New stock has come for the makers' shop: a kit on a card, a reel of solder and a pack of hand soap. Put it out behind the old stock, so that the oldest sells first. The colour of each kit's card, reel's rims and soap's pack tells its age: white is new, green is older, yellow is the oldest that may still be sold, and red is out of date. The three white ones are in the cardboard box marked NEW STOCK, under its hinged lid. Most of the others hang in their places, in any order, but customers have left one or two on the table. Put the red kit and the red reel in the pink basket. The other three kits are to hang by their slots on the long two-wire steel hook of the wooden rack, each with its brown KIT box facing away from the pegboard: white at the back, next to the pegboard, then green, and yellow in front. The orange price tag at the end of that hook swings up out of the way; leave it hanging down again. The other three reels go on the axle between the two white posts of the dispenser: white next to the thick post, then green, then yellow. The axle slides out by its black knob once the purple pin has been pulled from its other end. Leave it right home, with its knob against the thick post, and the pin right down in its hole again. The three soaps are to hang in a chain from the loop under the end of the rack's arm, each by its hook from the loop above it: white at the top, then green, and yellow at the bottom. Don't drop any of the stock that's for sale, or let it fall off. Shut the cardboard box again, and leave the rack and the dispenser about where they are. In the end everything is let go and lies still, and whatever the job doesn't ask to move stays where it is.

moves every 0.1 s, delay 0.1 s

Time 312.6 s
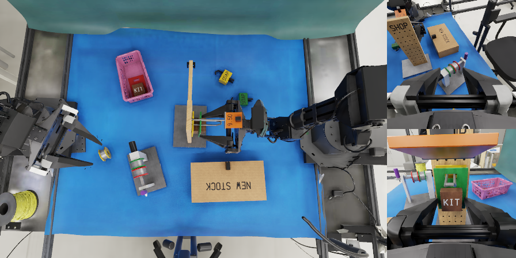C579 R504660280400497503503501600051 L443630258583544466462499407043

L502499499
L501498499
L501497499
L501498499
R500501500500500500492 L501497499
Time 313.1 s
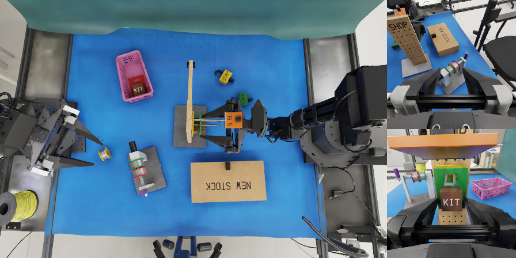C579 R504660280400497503503501600051 L443631258583545466462499407043

R500501500500500500492 L501498499
R500501500500500500484 L501498499
R500501499500500500484 L501498499
R500501499500500500484 L501498499
